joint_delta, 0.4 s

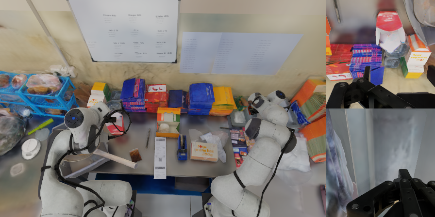R joints -31 53 2 -79 13 140 -41, 680 -658 8, 21 7 -98, -1 100 7, 1. L joints 2 -64 7 -161 6 127 4, 352 364 398, 51 3 -86, -1 100 3, 88. Camera -141 23 1230, 57 3 -82, 4 -100 -1

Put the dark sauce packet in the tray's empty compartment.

R502501499503498497502517
